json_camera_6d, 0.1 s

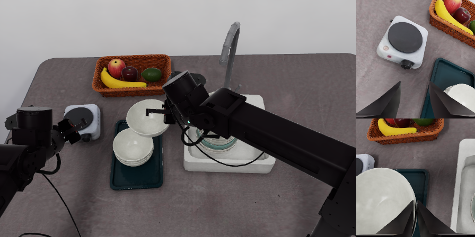R -17 -17 733, -33 -5 94, 94 3 33, 4. L -295 40 724, -6 -16 98, 88 -48 -2, 32. Camera 781, -1 -63 -78
{"right": {"position": [-0.017, -0.017, 0.733], "rotation": [0.049, -0.998, -0.039, 0.942, 0.034, 0.334], "gripper": 0.004}, "left": {"position": [-0.295, 0.040, 0.724], "rotation": [-0.480, -0.861, -0.171, 0.875, -0.483, -0.023], "gripper": 0.032}}

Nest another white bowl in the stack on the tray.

{"right": {"position": [-0.069, 0.006, 0.770], "rotation": [-0.008, -0.999, -0.046, 0.916, -0.026, 0.400], "gripper": 0.000}, "left": {"position": [-0.294, 0.045, 0.726], "rotation": [-0.470, -0.870, -0.147, 0.881, -0.473, -0.021], "gripper": 0.032}}
